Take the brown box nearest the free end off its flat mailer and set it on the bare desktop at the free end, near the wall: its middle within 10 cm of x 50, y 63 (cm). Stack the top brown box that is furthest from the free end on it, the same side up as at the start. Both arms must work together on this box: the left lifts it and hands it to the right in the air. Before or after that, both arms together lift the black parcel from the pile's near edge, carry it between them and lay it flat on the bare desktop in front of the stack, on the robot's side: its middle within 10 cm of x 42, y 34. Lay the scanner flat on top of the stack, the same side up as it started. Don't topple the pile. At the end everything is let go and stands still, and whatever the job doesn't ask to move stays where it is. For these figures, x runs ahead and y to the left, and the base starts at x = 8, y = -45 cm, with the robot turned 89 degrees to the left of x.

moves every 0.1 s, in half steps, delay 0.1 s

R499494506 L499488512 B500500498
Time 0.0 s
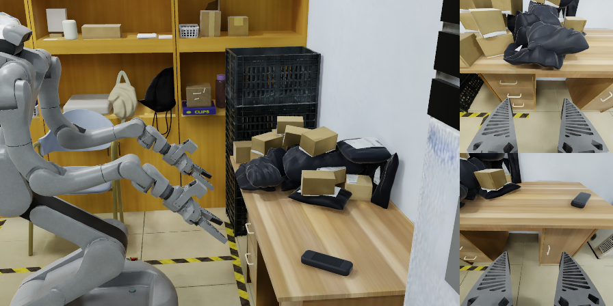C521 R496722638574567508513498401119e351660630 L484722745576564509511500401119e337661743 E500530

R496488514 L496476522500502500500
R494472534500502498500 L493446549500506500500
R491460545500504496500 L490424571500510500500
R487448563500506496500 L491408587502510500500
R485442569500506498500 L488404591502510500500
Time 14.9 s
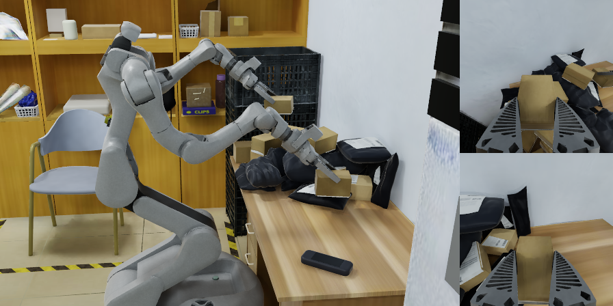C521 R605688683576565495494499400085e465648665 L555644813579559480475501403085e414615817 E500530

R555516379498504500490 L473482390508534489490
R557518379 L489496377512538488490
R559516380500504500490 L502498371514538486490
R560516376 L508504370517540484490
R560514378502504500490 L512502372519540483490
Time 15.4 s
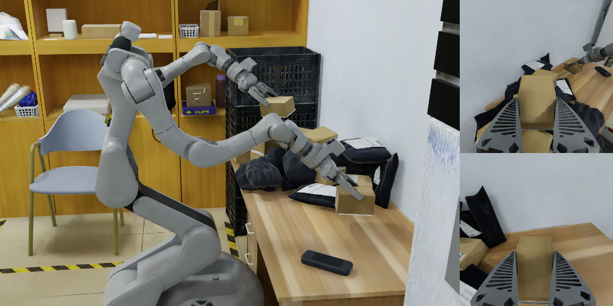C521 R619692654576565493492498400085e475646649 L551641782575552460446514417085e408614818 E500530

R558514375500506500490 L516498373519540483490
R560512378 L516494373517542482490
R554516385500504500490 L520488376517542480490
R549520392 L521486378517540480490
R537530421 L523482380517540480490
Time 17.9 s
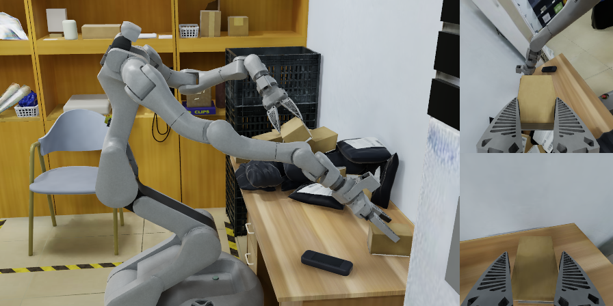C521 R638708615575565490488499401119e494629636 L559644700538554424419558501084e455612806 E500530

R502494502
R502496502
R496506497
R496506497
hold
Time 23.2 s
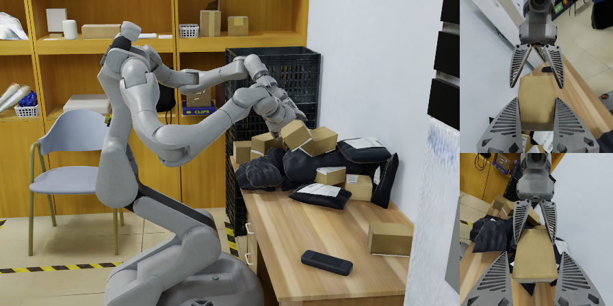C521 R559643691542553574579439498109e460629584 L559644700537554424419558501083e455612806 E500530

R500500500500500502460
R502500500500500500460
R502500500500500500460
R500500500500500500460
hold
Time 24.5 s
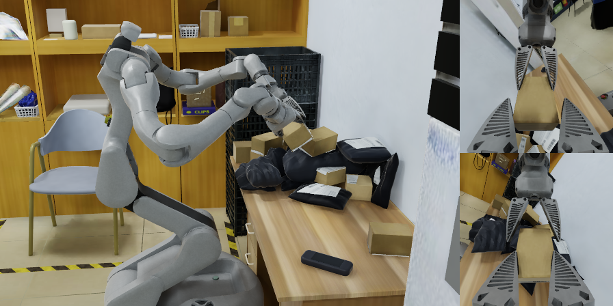C521 R559644691542553573580439498079e460630584 L559643701537554424419558501118e454611807 E500530

R520510479505514505490 L476468553500498500500e460462536
R540526452511532510490 L471484568496486499460
R553540433514542514490 L462508573490478502460
R558552424515548519490 L445564578484468512460
R563550421517550519490 L440594584477460515460
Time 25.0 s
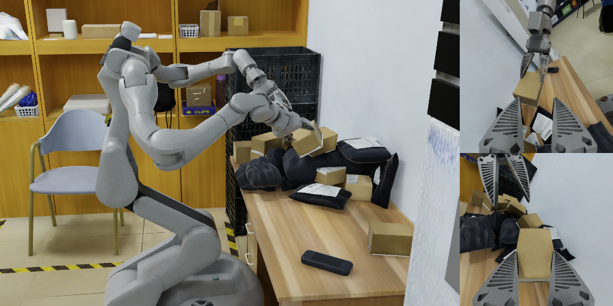C521 R570647681556550565579445474079e456633585 L552637715545548425419558488070e438606816 E500530

R563548421519552519490 L428624584475456518460
R563548419519552519490 L421634581475456520460
R565546419520552517490 L412640581472454522474e350528491
R569540420518552515490 L403646586468448523495e334574472
R569538424520552517490 L399654600462440524500e318590457
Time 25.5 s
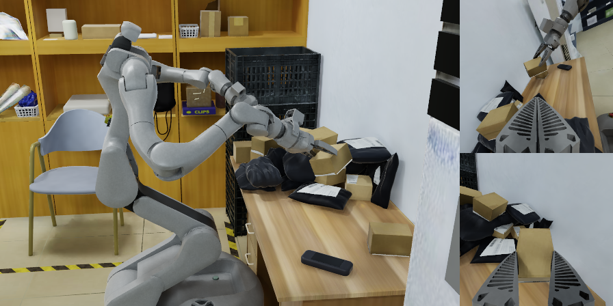C521 R588659659575552542563463432079e456643595 L541654732565537434425546452000e407603819 E500530

R566538427520550517490 L395660613459436526500e317578443
R568538430520550515490 L396652609462438524500e334562434
R568538430520550515490 L411626591467448519500
R570536426520552515490 L432596582472454514500
R570534428520552515490 L437592579474456512500
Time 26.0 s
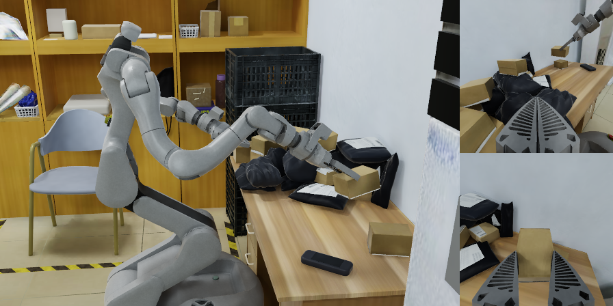C521 R606670638580558513528483406079e467649617 L521683754586532460453515413000e373618807 E500530

R569536438520548515490 L452566557480466509500
R568536444518544513490 L469544542487478506500
R560538455515532510490 L486520522493488503500
R558538469511520506490e548454520 L494508509
R549542469506510501490e531468495
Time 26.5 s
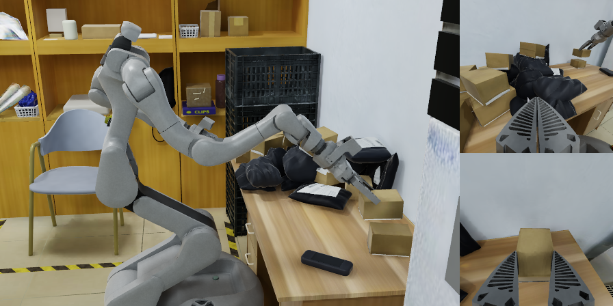C521 R623681621573568492492497400079e484641637 L513695765591533474472501404000e363622798 E500530

R543542470
R527538480
R518528487
R509518495
R502512498
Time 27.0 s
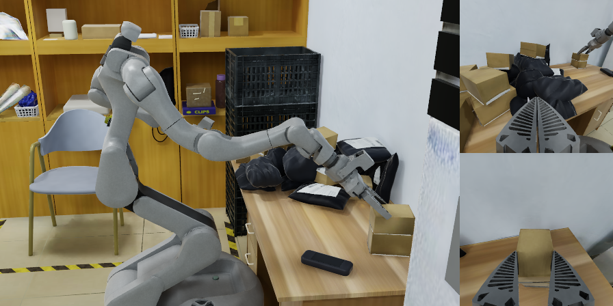C521 R631690616573567491488499401079e488636636 L513695765591533474473501404000e363622798 E500530

R498510500500500502540
R496508499500500502540
R496506499500500502535
R496504501500500502509
R496504501
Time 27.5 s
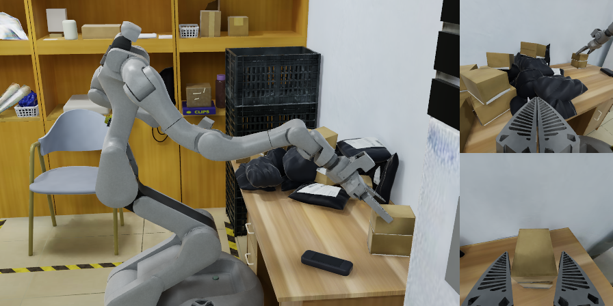C521 R631691616573567491488499401118e489635636 L513695765591533475473501404000e363622798 E500530

R498504502
hold
hold
hold
R489488502
R479478503
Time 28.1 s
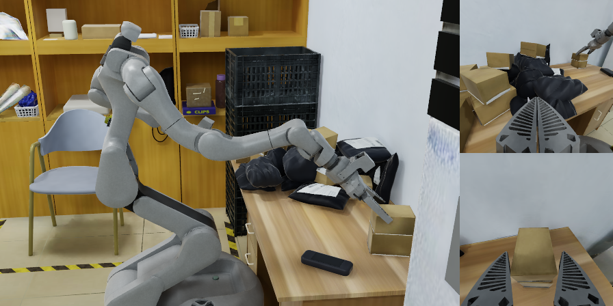C521 R631691616573568490488499401118e488636636 L513695765591533475473501404000e363622798 E500530

R463466502
R449460504
R434474496500506500483
R421496486500510500483
R406530479502516502493
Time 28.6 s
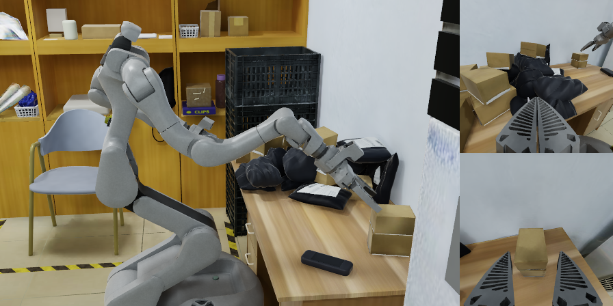C521 R619682614573567487485498401104e482642637 L513695765591533475473501404000e363622798 E500530

R396550465502522502500
R391564462502524502500
R387568460502524502500
R387566458502524502500e408544528
R389562456502526502500e409536526
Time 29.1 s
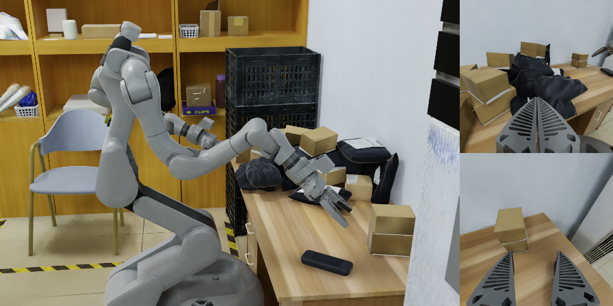C521 R594692604568568474466498406101e463654645 L513695765591533475473501404000e363622798 E500530

R393560457502524502500
R399558460502522500500
R426542470502518500500
R449530478500512502500
R478512488
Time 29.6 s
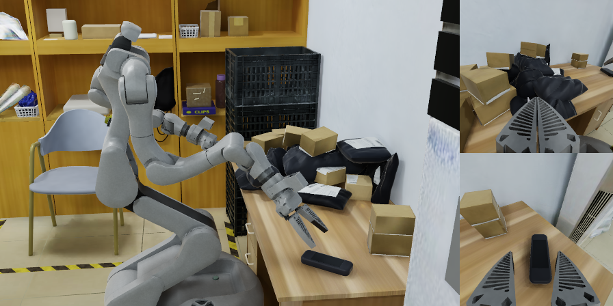C521 R573704595562569462449499414101e446660651 L513695765591533475473501404000e363622798 E500530

R489504492
R497500493
R497500493
R497500493
R497500493
R499500496
hold
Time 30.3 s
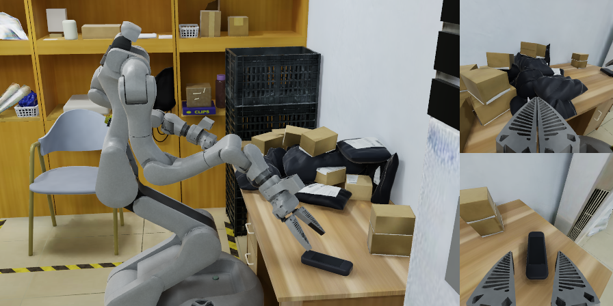C521 R571706594561569461448498415101e444660652 L513695765591533475473501404000e363622798 E500530

hold
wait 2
R505506495500500500495
R511514492500500500495
R525530484
R538540478500498498500
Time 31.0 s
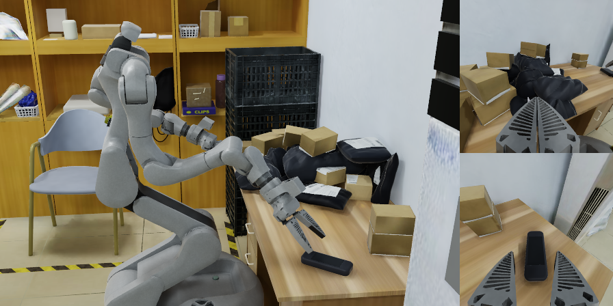C521 R572709593561569461448498415096e445660651 L513695765591533475473501404000e363622798 E500530

R541542474e520502461
R539538472
R533528481
R530520491
R521510495
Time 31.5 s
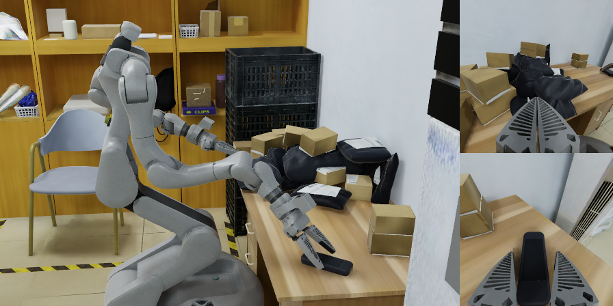C521 R579719587561569461448498415096e449660644 L513695765591533475473501404000e363622798 E500530

R516504499
R512500502500498500460
R508496503500498500460
R505496505500498500460
R503498505502498500460
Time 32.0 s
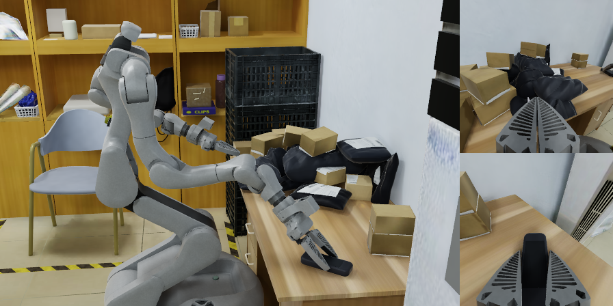C521 R581720586561569461448498415063e451660643 L513695765591533475473501404000e363622798 E500530

R503498505502498500460
R505498507500498500460
R503486507
R503474505
R515456510
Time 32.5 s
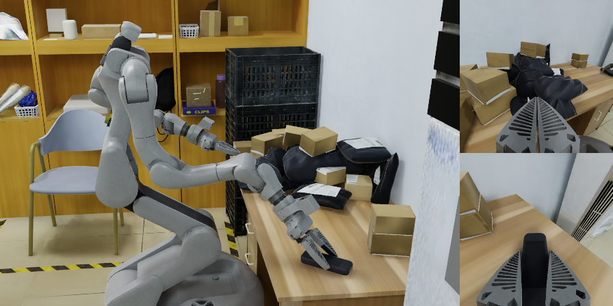C521 R582719586561569462449498414063e452659643 L513695765591533475473501404000e363622798 E500530

R525446518
R538444526
R543448533
R532462527
R520476515
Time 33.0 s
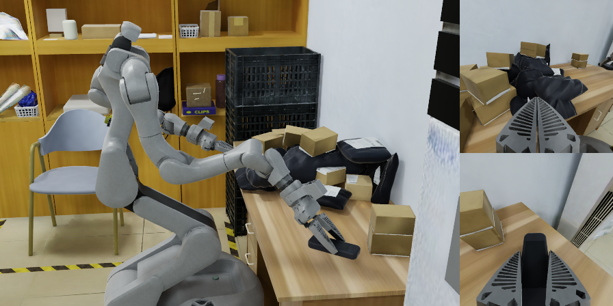C521 R588708591562569462449498414063e458657646 L513695765591533475473501404000e363622798 E500530

R509490506
R504496503
hold
hold
R511486506500498500490
R522474512500494500490
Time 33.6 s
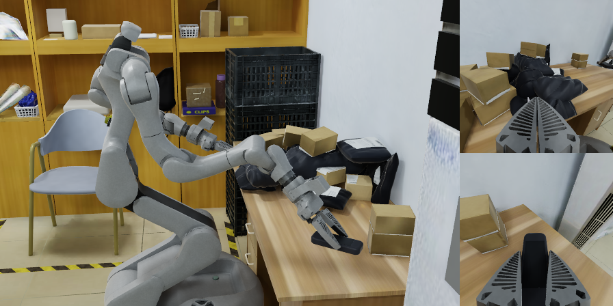C521 R590705593562569462449499414063e462655647 L513695765591533475473501404000e363622798 E500530

R553444523500486500490
R576422534500480498490
R591402539500478498490
R591400537500478498490
R597402538500478498490
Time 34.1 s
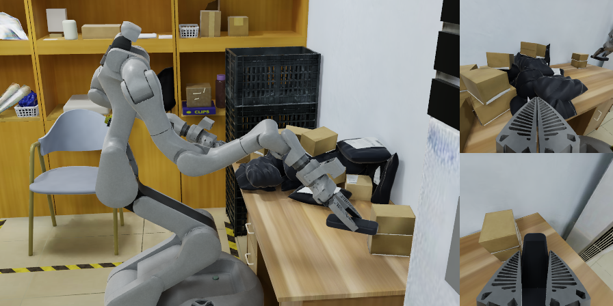C521 R605691601566570472462498407063e474648642 L513695765591533475473501404000e363622798 E500530

R599412538500476498490
R609438543500472498490e571426446
R615464542498472498490
R600492520498482498490
R584506509501488496490
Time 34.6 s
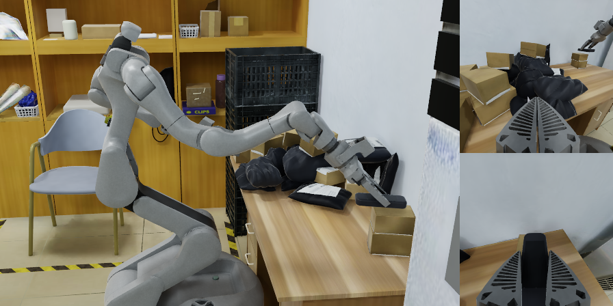C521 R630679615571570489486498401063e492631634 L513695765591533475473501404000e363622798 E500530

R550516504
R525514494
R511512498
R506506501
R504500503500500500534
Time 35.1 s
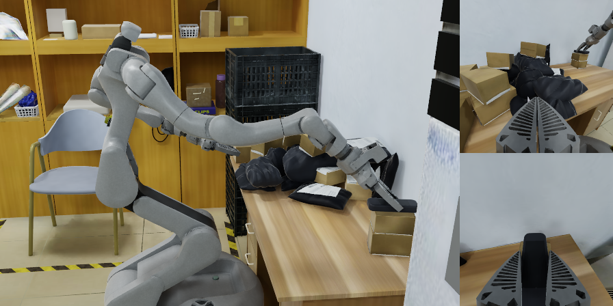C521 R639684616572569492490499401063e497623633 L513695765591533475473501404000e363622798 E500530

R504496501500500500534
R504494501500500498529
R502498500500500498506
hold
hold
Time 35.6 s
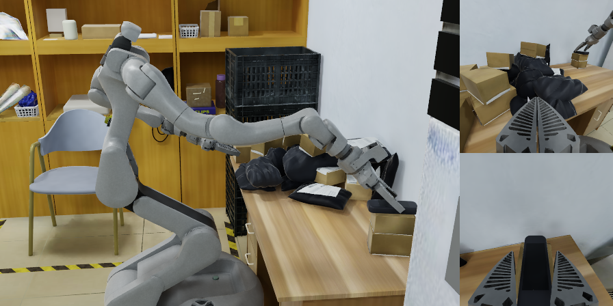C521 R639683616572569492490499400094e497623633 L513695765591533475473501404000e363622798 E500530

hold
R490490500
R479476503
R463462506
R450450506
R440458519500494500460
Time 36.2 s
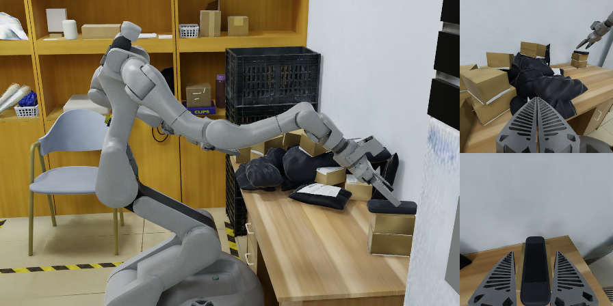C521 R635676616572568492489499401095e494628632 L513695765591533475473501404000e363622798 E500530

R434472532500490498460
R420498548501486496460
R411516565503480494460
R400538579503474494460e401582458
R398544583503472492482e389576446
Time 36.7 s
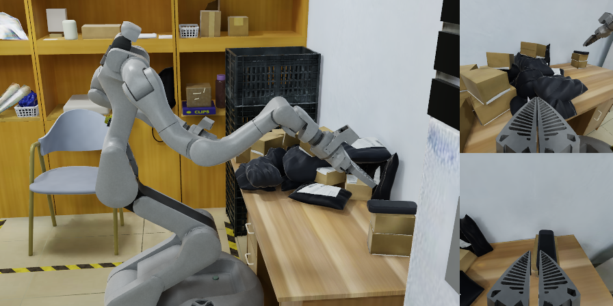C521 R617671629576564503502502400009e480642628 L513695765591533475473501404000e363622798 E500530

R397546573500474490500
R396546579502472490500
R396546583504472490500
R396544583504472490500
R393544586503470492500e383512443
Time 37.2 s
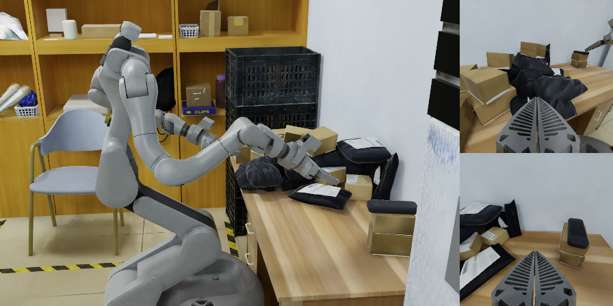C521 R593679650580556524527503404000e452656616 L513695765591533475473501404000e363622798 E500530

R393544584501472492500e387502446
R396542583504472490500
R395542585504472490500
R395544585504472490500
R395540585504470490500
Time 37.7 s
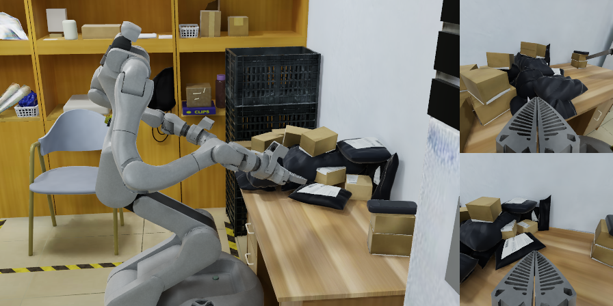C521 R568687671576547545550503414000e426657605 L513695765591533475473501404000e363622798 E500530

R396540583504472490500
R396540583504472490500
R400538579503472492500
R407534574503474492500
R435524552503482492500e471496505
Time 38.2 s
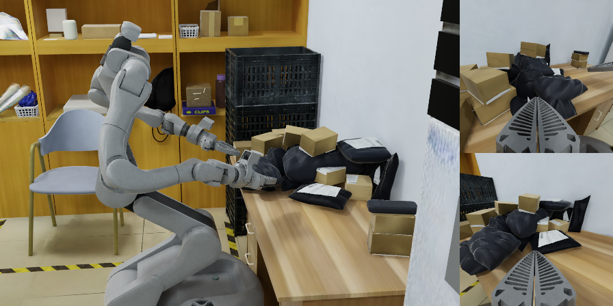C521 R542696693566538565571500429000e411653601 L513695765591533475473501404000e363622798 E500530

R458516532503490496500e480500509
R479508517
R491504507
R495502503
R495502503
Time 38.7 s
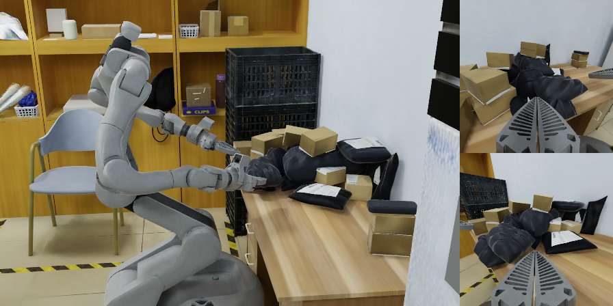C521 R535698698562535570575499434000e408653601 L513695765591533475473501404000e363622798 E500530

hold
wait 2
R503504507 L506504499
R506506511 L512508498
R519512523 L525520498
R525518534500498498500 L537528496502498500500
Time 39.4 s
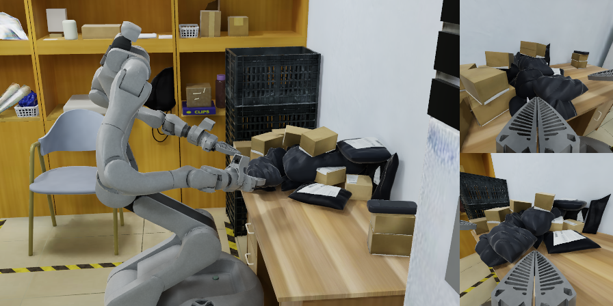C521 R535700701562536570575499434000e408653603 L514697764591533474473500404000e364624798 E500530

R532520540 L547528495502496498500
R536516542 L551526496
R532514542 L547524495502496498500
R528510539 L543520495
R517504531 L530510489
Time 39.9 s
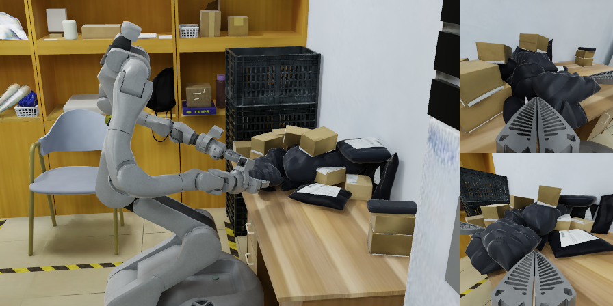C521 R540707712561536571576499435000e415658610 L524704761591533477475500403000e372633797 E500530

R508496526 L519506485
R501496522 L509506479
R494498525 L508504475
R491490521 L502496476
R485482518 L498488475
